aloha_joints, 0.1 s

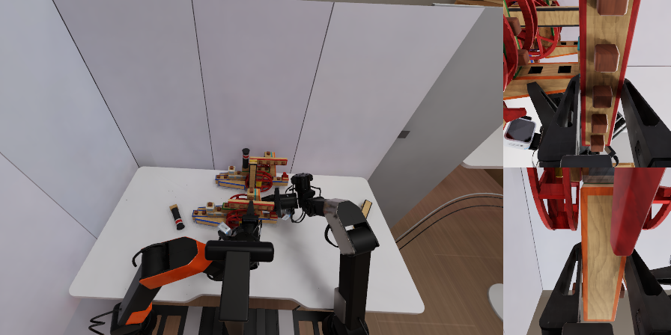R joints 17 116 -68 -13 68 144, 360 -55 130, 0 97 -24, -100 0 1, 31. L joints -71 119 -56 -73 69 -81, 308 -21 195, 100 -1 1, -1 0 100, 31. Camera -100 -13 808, 70 -1 -72, 3 -100 4
[-1.232, 2.074, -0.976, -1.277, 1.202, -1.416, 0.32, 0.295, 2.033, -1.186, -0.230, 1.191, 2.506, 0.32]

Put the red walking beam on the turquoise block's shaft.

[-1.224, 2.076, -0.984, -1.269, 1.198, -1.418, 0.00, 0.295, 2.033, -1.186, -0.230, 1.191, 2.506, 0.00]
